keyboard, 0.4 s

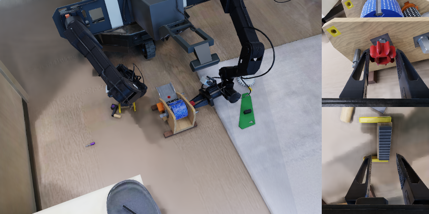R -165 1061 685, -16 99 -1, -13 -1 99, 36. L 156 1031 639, -88 15 -45, -34 45 83, 33. Camera 1129, 0 86 52, 100 0 0

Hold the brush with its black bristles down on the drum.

L> a5 s2 x11
